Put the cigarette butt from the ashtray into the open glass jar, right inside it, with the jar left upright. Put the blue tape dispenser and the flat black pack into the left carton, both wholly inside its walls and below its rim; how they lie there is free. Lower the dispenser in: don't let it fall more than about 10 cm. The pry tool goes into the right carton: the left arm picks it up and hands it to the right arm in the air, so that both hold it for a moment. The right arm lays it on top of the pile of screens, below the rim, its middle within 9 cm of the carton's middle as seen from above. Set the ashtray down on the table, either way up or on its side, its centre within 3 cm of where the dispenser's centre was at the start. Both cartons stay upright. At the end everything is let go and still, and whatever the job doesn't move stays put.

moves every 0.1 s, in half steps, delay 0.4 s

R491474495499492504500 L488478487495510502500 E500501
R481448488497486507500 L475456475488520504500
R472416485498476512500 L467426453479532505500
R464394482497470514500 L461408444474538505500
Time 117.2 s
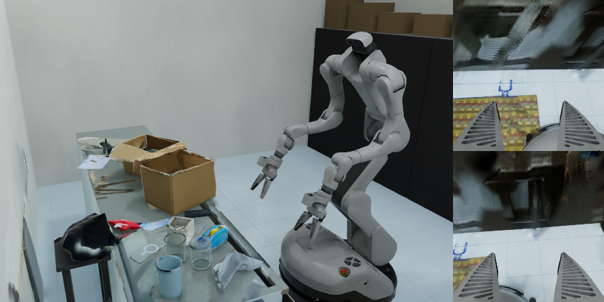C520 R540762776452585480465503594119e656659812 L590769674458589482461500592118e698659706 E500533

R462382483497468514500 L461394434471542502500
R463380484499466515500 L463390434470544499500
R464374482499466515500 L465382431470544495500
R463374484499466513500 L471382435471542491500
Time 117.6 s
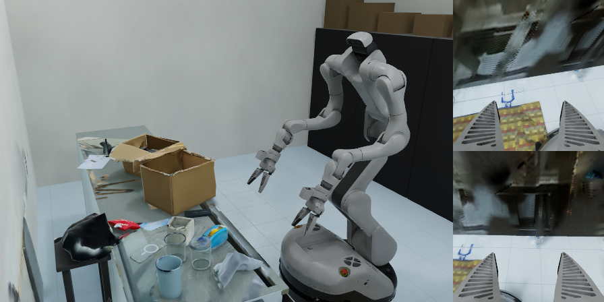C520 R535749773449581471454502589119e654659819 L583758669452586482477507597118e700657697 E500533

R464370488502468511500 L474376434473542487500
R465368491503468510500 L478372436473544485500
R469366490503466508500 L483366433475544482500
R471364493503466508500 L489366440479544477500
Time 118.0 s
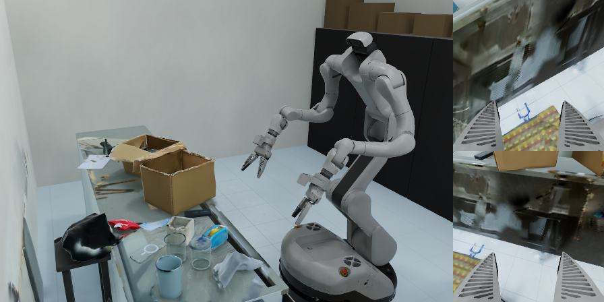C520 R529725768451576457434499575119e645658833 L576737659448583483508525596118e699647676 E500533

R474362494502466505500 L494360438482542476500
R475364497503466503500 L495352436484542475500
R478362500504464501500 L497350441489544472500
R480362501502464501500 L495340436493544474500
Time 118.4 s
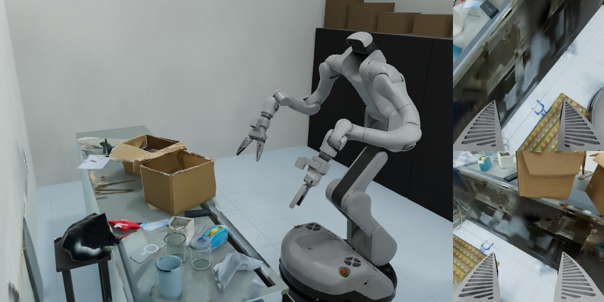C520 R524696765461574445416496554119e624651847 L574711651456589488547534582118e688622650 E500533

R480360501500464500500 L496340443497544473500
R485362501499464497500e409376529 L502350456503544471500
R481384504498472499500e431392523 L501350460506538474500e437280508
R472400511499482504500 L504334452508538475500e433260528
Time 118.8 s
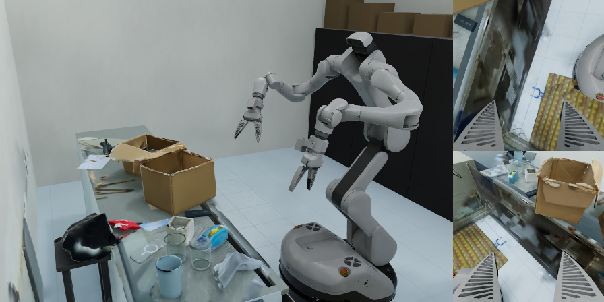C520 R524673763476575438406497533119e605637855 L578690645473596495574524563118e679596639 E500533

R486444503499490504500 L505346448505530481500e452292529
R487472499 L506358440501522487500e472324528
R496494500 L506372436498512495500e492358527
L498392444496506500500e505396521
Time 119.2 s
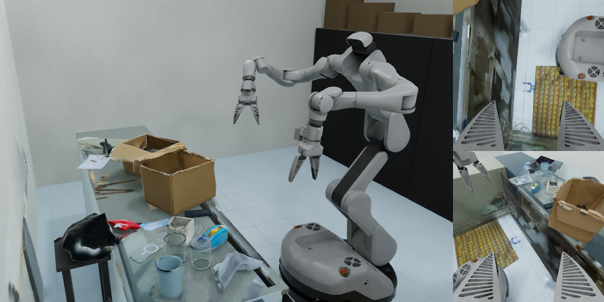C520 R524651762494575434401501510119e590618860 L579680643488599501588510547118e671578637 E500533

L484418459495502507500e509438514
L476454484497502507500
L494490500
hold
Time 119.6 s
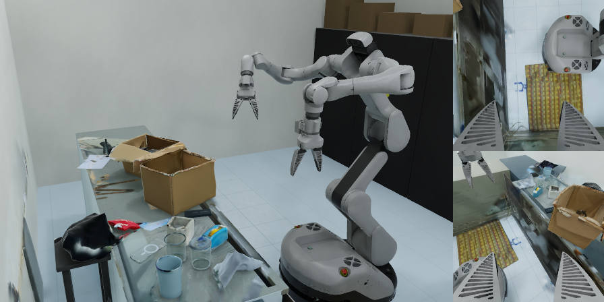C520 R522646762495574433400500507119e587615860 L583667638498600505593500537118e665560639 E500533

hold
B505500500
B510501500
B515501500
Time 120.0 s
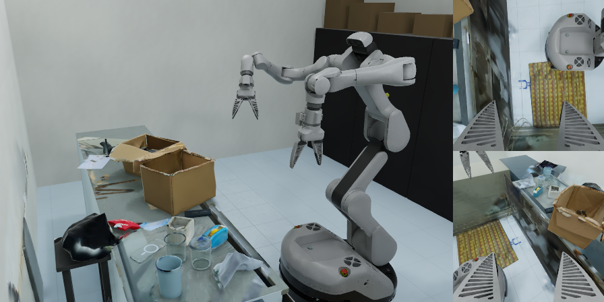C520 R522646762495574433400500507119e587615860 L580662636495600504593503536118e665554641 E500533

B519502500
B521502500
B522503500
B523503500
B523504500
B523504500
B523504500
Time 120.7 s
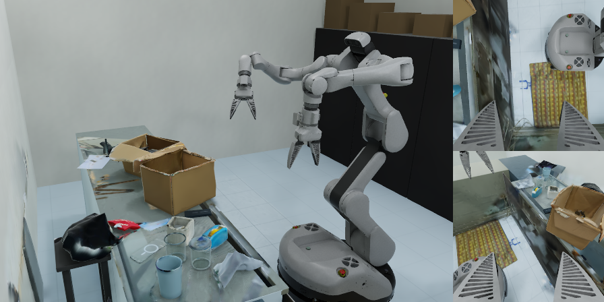C520 R519646761495574433400500507119e584615858 L576661635495600504593503536118e662554639 E500533

B522504500
B522504500
B522504500
B522504500
